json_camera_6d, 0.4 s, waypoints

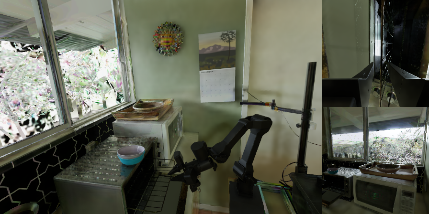R 48 325 725, -88 44 18, -46 -88 -10, 26. Camera 624, -7 -97 -22
{"arm": {"position": [0.048, 0.325, 0.725], "rotation": [-0.112, 0.170, -0.979, -0.457, -0.884, -0.101], "gripper": 0.026}}

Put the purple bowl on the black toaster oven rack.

{"arm": {"position": [0.051, 0.322, 0.723], "rotation": [-0.111, 0.169, -0.979, -0.452, -0.886, -0.102], "gripper": 0.025}}
